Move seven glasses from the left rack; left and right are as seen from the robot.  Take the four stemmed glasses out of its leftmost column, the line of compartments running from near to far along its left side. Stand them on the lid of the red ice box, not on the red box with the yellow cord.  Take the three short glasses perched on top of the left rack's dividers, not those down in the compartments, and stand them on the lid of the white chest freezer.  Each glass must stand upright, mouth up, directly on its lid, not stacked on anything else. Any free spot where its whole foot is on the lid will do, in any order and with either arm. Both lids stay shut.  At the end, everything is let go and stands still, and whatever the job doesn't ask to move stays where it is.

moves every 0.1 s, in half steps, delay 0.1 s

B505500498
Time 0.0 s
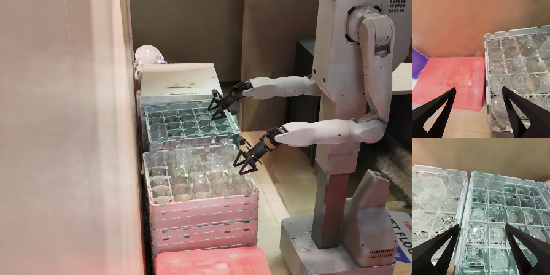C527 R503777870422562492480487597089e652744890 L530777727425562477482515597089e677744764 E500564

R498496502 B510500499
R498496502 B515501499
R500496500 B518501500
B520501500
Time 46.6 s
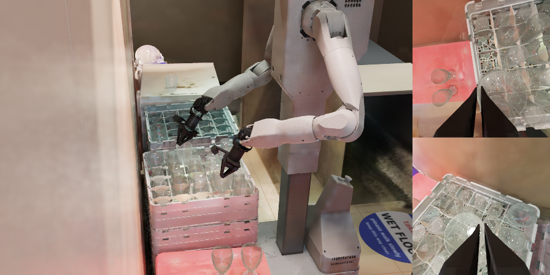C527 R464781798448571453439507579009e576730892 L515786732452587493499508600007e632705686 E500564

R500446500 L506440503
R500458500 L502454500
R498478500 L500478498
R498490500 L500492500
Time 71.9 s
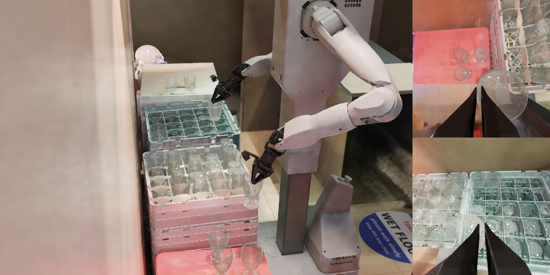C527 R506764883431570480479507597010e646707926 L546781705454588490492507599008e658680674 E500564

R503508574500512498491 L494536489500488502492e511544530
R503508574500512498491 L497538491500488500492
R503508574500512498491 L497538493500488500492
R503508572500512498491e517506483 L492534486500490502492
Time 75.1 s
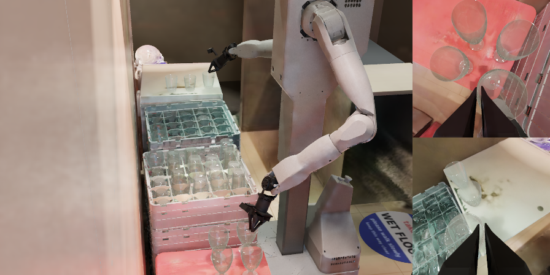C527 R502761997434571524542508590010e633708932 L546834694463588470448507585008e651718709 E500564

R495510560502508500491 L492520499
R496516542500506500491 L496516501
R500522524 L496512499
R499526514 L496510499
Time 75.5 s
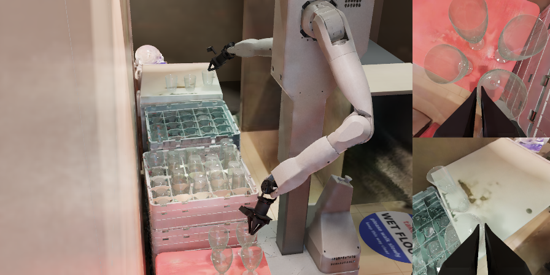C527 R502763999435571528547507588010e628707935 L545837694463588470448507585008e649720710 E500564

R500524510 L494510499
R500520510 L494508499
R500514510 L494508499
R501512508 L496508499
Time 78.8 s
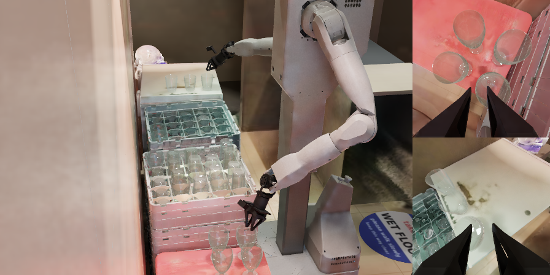C527 R501760999435570529547508588039e628707936 L543828694462587470447506585030e653717708 E500564

R525432486 L532420516e558468484
R527450485 L532432516e552474493
R521470484e533482508 L526454515
R519482487e528480511 L521472516
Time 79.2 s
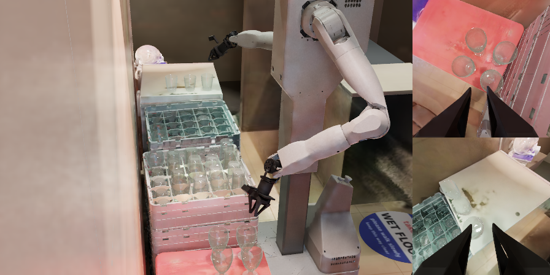C527 R505745999434570529547508588039e634704936 L547811695461587469447506585030e662711704 E500564

R511494494 L513488504
L507498497
R496500499
R496500499
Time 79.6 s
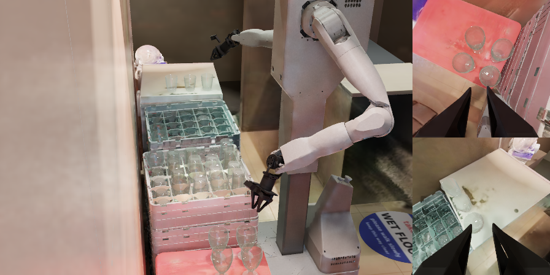C527 R507744999435571529547507588039e637702937 L549808697462587470448506585030e665709703 E500564

hold
hold
hold
hold
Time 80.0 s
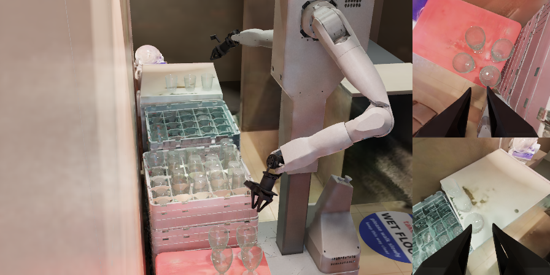C527 R507744999435571529547508588039e637702937 L549808697462587470448506585030e665709703 E500564

hold
hold
hold
hold
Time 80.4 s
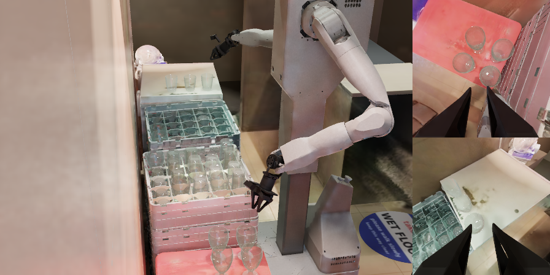C527 R507744999435571529547508588039e637702937 L549808697462587470448506585030e665709703 E500564

hold
hold
hold
hold
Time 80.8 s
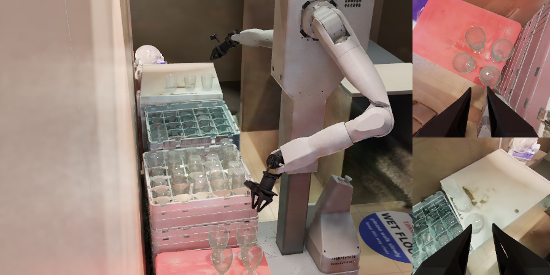C527 R507744999435571529547508588039e637702937 L549808697462587470448506585030e665709703 E500564

done
